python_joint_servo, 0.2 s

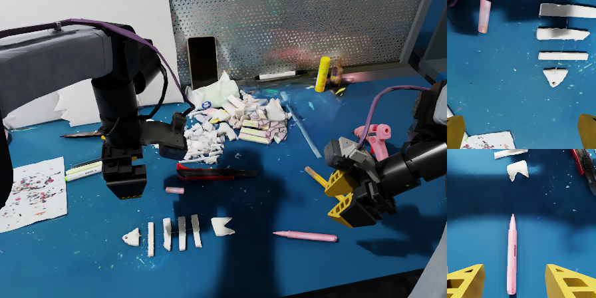R joints -26 103 65 -71 -44 -112, 274 -238 99, 10 72 -69, 98 -18 -4, 42. L joints -21 113 97 -75 -1 63, 347 101 117, -2 2 -100, -99 -12 2, 83. Camera -90 -30 579, 72 -5 -69, -7 -100 0
right.servo_j([-0.460, 1.789, 1.139, -1.236, -0.762, -1.959])
right.gripper.move(0.042)
left.servo_j([-0.361, 1.978, 1.686, -1.306, -0.010, 1.094])
left.gripper.move(0.083)

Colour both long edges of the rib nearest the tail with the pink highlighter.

right.servo_j([-0.499, 1.763, 1.172, -1.321, -0.747, -2.033])
right.gripper.move(0.050)
left.servo_j([-0.313, 1.930, 1.712, -1.367, -0.006, 1.176])
left.gripper.move(0.084)
